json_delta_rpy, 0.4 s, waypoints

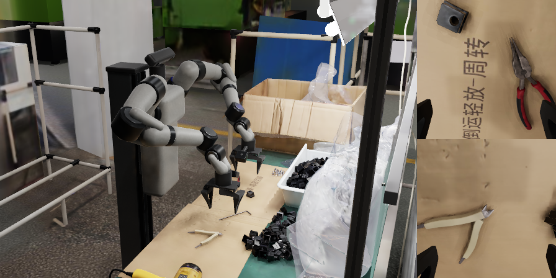R 356 -198 102, 1 -3 -100, 100 -4 1, 89. L 337 170 87, -2 -1 -100, -100 1 2, 89. Base. Camera 791 -1526 860, -32 88 -34, 94 34 0

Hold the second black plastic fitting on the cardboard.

{"base": {"forward": 19.6, "left": -5.3, "turn_left": 0.0}}
